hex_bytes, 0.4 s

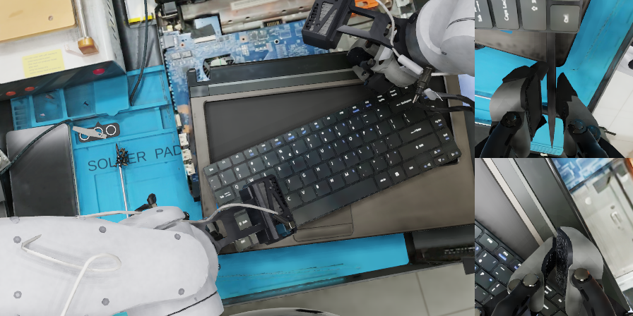R 156 853 244, -37 93 6, 41 10 91, 0. L -45 839 15, 8 99 10, 39 7 -92, 6. Camera 896, 0 99 15, 100 0 0

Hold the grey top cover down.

800800800800800800FFF79080B7E37FF7F8803FFF
